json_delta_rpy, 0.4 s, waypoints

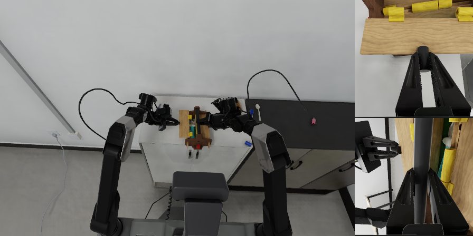R 443 -39 119, 26 80 -54, 4 -57 -82, 17. L 449 73 100, 11 -87 -49, -99 -3 -17, 13. Camera -84 50 927, 56 2 -83, 3 -100 0

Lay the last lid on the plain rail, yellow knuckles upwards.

{"right": {"position": {"x": 0.3, "y": -0.6, "z": 0.1}, "rotation": {"roll": -0.3, "pitch": 0.5, "yaw": -0.1}, "grip": 0.00}, "left": {"position": {"x": -8.0, "y": -9.7, "z": -7.3}, "rotation": {"roll": -0.3, "pitch": -0.1, "yaw": 0.6}, "grip": 0.00}}
